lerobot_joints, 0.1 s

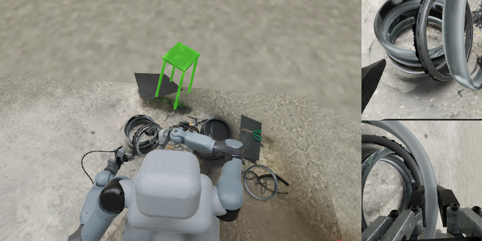R joints -13 73 -62 81 -24 2 -13, 424 255 258, 22 84 -50, 38 40 83, 15. L joints 117 -61 -50 -113 -22 9 17, 303 348 238, 79 -18 -59, -25 -97 -4, 101. Camera -12 -21 1483, 41 2 -91, 8 -100 2
{"right_j1.pos": -13.3, "right_j2.pos": 73.2, "right_j3.pos": -61.7, "right_j4.pos": 80.5, "right_j5.pos": -24.4, "right_j6.pos": 1.7, "right_j7.pos": -12.7, "right_grip.pos": 15, "left_j1.pos": 116.8, "left_j2.pos": -61.3, "left_j3.pos": -49.5, "left_j4.pos": -113.4, "left_j5.pos": -22.5, "left_j6.pos": 8.6, "left_j7.pos": 16.8, "left_grip.pos": 100}

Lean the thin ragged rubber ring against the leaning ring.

{"right_j1.pos": -13.1, "right_j2.pos": 77.0, "right_j3.pos": -61.6, "right_j4.pos": 74.0, "right_j5.pos": -24.3, "right_j6.pos": 4.1, "right_j7.pos": -12.2, "right_grip.pos": 0, "left_j1.pos": 116.8, "left_j2.pos": -61.3, "left_j3.pos": -49.5, "left_j4.pos": -113.4, "left_j5.pos": -22.5, "left_j6.pos": 8.6, "left_j7.pos": 16.8, "left_grip.pos": 100}
